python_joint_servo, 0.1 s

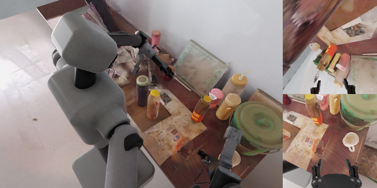R joints -71 48 90 -126 36 62 66, 255 -427 222, 50 24 -83, 36 -93 -4, 70. L joints -57 51 62 -101 85 -43 11, 438 -4 207, 22 -87 -45, 73 45 -52, 70. Camera -93 -424 937, 36 46 -81, 79 -61 0
right.servo_j([-1.232, 0.835, 1.563, -2.201, 0.629, 1.082, 1.152])
right.gripper.move(0.070)
left.servo_j([-1.000, 0.884, 1.083, -1.769, 1.488, -0.757, 0.198])
left.gripper.move(0.070)

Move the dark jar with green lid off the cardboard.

left.servo_j([-0.924, 1.018, 1.023, -1.803, 1.117, -0.806, 0.032])
